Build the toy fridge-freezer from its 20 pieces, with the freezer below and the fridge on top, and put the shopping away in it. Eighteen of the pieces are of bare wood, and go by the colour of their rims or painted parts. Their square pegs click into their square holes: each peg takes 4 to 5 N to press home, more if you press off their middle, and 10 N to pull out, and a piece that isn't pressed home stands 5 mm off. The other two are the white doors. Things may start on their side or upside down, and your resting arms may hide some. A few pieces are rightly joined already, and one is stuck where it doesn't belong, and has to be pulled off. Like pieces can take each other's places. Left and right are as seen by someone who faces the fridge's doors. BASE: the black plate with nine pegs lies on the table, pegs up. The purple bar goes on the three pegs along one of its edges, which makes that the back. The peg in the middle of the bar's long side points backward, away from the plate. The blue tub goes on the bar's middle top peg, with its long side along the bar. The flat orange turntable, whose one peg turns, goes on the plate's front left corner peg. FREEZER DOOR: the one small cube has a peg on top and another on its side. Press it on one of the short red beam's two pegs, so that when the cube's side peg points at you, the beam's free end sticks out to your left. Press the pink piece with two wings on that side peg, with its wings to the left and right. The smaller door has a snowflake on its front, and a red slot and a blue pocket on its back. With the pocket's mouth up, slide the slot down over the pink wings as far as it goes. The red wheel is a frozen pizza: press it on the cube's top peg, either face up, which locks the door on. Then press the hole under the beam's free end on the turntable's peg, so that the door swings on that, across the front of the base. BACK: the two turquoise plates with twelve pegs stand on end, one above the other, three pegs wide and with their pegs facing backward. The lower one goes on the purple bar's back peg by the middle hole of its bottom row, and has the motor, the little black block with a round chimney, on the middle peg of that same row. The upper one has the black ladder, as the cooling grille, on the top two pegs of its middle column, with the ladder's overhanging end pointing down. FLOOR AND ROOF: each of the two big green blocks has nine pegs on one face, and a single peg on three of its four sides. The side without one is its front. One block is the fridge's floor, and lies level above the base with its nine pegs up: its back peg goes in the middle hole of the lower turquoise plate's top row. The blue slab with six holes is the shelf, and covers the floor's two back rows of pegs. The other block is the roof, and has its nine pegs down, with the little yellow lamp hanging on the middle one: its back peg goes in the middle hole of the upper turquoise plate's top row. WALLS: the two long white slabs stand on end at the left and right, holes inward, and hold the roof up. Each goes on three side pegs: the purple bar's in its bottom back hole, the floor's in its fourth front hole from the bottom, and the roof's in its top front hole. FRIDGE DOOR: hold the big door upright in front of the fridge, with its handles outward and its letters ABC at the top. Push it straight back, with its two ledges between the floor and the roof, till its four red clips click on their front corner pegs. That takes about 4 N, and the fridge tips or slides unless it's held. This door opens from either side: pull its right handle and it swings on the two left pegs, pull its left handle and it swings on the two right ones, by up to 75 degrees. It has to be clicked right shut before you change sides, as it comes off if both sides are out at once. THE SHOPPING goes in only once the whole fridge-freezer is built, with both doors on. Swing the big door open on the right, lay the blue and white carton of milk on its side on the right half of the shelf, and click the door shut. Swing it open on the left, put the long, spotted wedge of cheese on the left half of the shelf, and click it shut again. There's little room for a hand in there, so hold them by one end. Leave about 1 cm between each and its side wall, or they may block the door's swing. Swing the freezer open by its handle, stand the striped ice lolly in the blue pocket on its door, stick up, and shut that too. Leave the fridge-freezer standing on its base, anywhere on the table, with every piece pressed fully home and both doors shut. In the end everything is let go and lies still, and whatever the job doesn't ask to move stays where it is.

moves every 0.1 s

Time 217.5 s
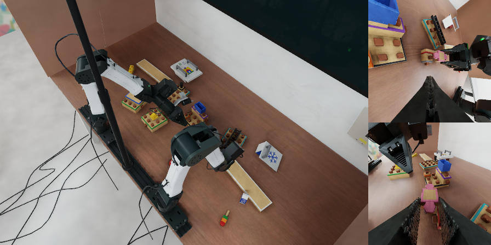C554 R522749414463527589592500539030 L502743425571561464524432431000

R502496501 L497501492
R502496501 L497501492
R502496501 L497501492
R502496501 L497501492
R502496501 L497501494
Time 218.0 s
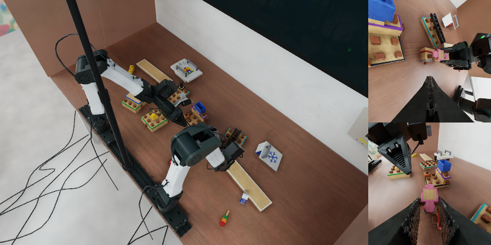C554 R522749414462527589592500539030 L501744424570562463523432430000

R502496501 L498500497
R501497501 L499500498
R501498501
R500498501
R500498501
R500498500
R500498500
R500501502502500500490
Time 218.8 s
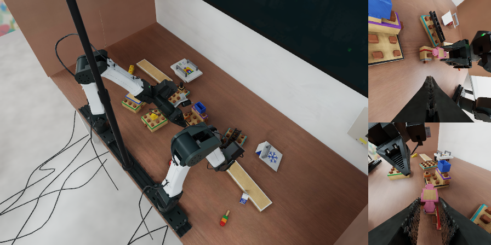C554 R522749414463526589592499539030 L501744423569562463523432430000

R499504503503499500490
R497507502
R493513500499500505490
R493514500498500505490
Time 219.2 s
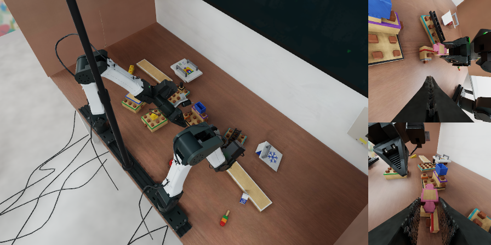C554 R524748415463523590592492539030 L501744423569562462523432430000

R490514499497500506490
R489516498496500507490
R489516497496500506490
R488517497496500507490
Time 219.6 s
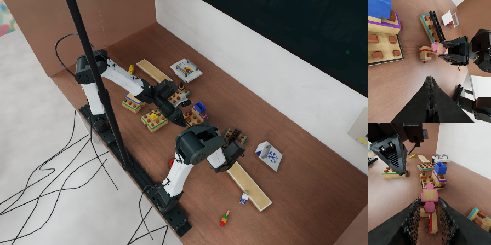C554 R525749416464523591592492538030 L501744423569562462523432430000

R488517497496500506490
R488515497496500506490
R487514496496499506490
R488513497496499506490
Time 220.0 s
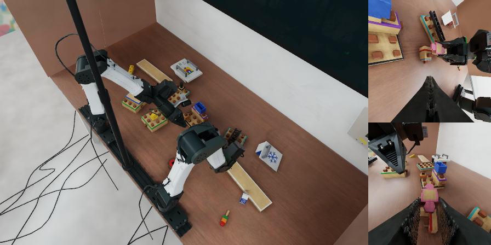C554 R525750416464522591592493538030 L501744423569562462523432430000

R488513497496499506490
R488512497496499506490
R488512497497499505490
R488511497497499505490
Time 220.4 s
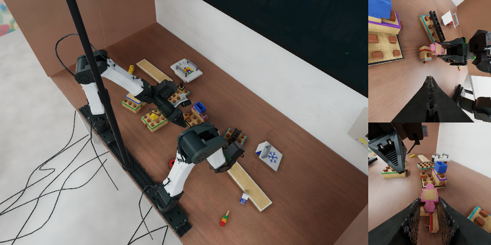C554 R525750416464523591592493538030 L501744423569562462523432430000

R488511497497499505490
R488511497497499505490
R488511497497499505490
R488511497497500505490
R488511497497500505490
R488512496496499506490
R488512496495499506490
